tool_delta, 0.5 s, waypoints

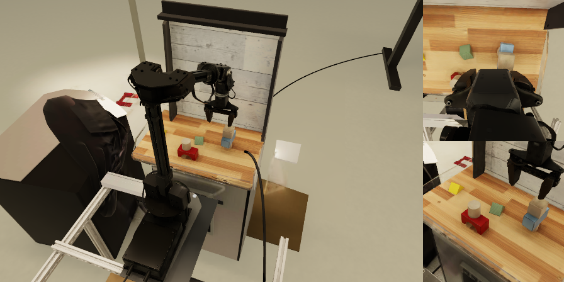R 25 537 634, -1 100 2, 96 2 -29, 56. Camera 666, 0 70 71, 100 0 0

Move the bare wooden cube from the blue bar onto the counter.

R515526511499499505500
